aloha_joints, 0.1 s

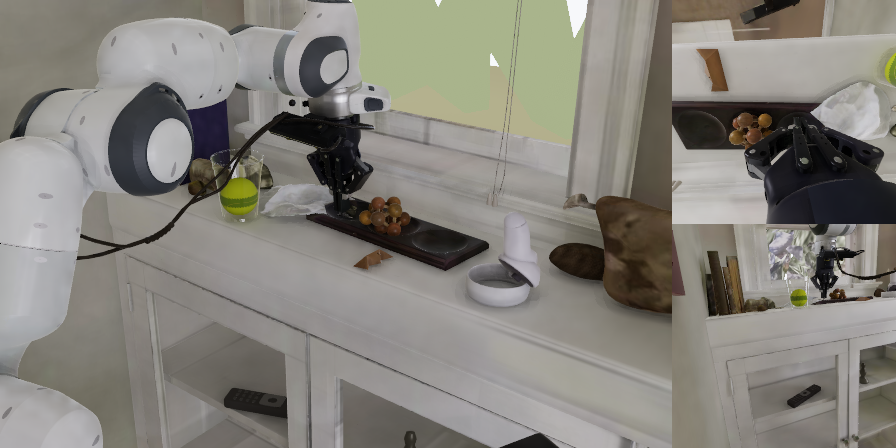R joints -1 24 -7 -75 3 105 11, 708 -77 38, 10 -1 -100, 30 95 2, 7. Camera -492 -622 550, 84 39 -38, 42 -91 0
[-0.013, 0.425, -0.127, -1.306, 0.057, 1.839, 0.188, 0.08]

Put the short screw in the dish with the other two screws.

[-0.003, 0.441, -0.134, -1.303, 0.040, 1.853, 0.222, 0.00]
